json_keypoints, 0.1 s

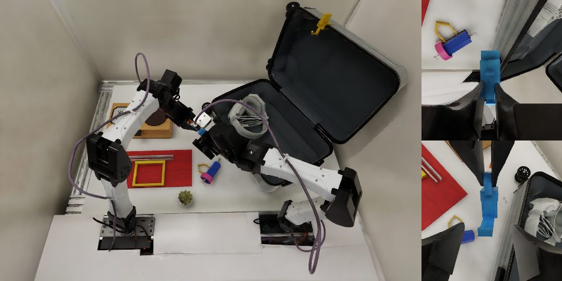R 261 -15 237, 73 47 -50, 66 -67 34, 68. L 323 42 219, 9 -49 -87, 64 -64 42, 12. Camera -180 5 950, 52 -2 -86, -2 -100 2
{"right": {"points": [173.4, -70.8, 296.7, 231.9, 14.4, 221.6, 290.0, -44.0, 251.8]}, "left": {"points": [312.6, 100.1, 322.9, 333.4, 31.4, 225.5, 312.8, 51.8, 211.9]}}

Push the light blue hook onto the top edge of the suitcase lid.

{"right": {"points": [171.9, -67.0, 283.3, 233.0, 10.8, 202.2, 290.1, -47.2, 238.4]}, "left": {"points": [312.6, 100.1, 322.7, 329.4, 35.3, 222.7, 316.6, 48.1, 214.2]}}
